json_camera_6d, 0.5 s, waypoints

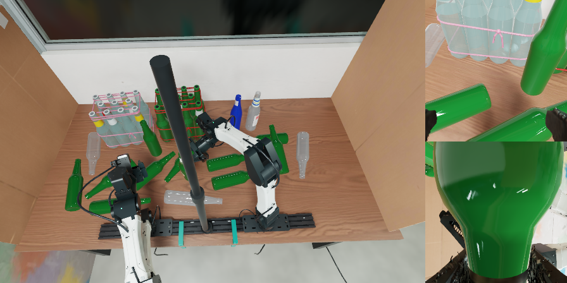R -120 78 894, -76 64 9, 56 72 -41, 39. L -352 103 888, -31 -47 82, 94 -29 19, 90. Camera 1008, -1 -55 -84
{"right": {"position": [-0.120, 0.078, 0.894], "rotation": [0.327, 0.260, 0.909, 0.558, 0.723, -0.407], "gripper": 0.039}, "left": {"position": [-0.352, 0.103, 0.888], "rotation": [-0.145, -0.833, -0.533, 0.939, -0.285, 0.190], "gripper": 0.090}}

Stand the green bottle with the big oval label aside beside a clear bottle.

{"right": {"position": [-0.120, 0.085, 0.891], "rotation": [0.296, 0.350, 0.889, 0.563, 0.688, -0.458], "gripper": 0.000}, "left": {"position": [-0.352, 0.103, 0.888], "rotation": [-0.146, -0.834, -0.533, 0.939, -0.286, 0.190], "gripper": 0.091}}
